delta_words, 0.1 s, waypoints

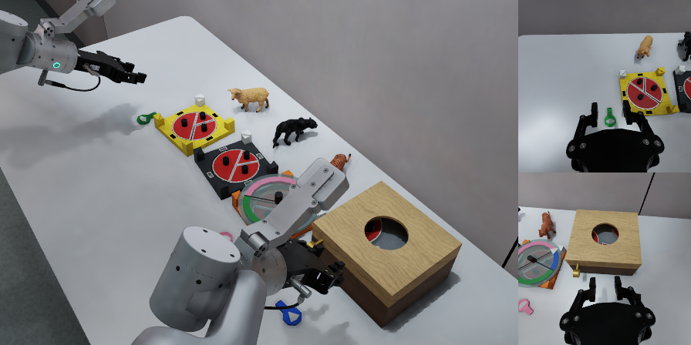R 85 577 418, 58 61 54, 68 -1 -73, 29. L -251 592 883, 63 57 53, 64 1 -77, 39. Camera 717, 0 70 71, 100 0 0

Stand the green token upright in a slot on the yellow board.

R right 0 tipaway 0 open 1 L left 1 down 46 away 1 tipaway 0 open 1
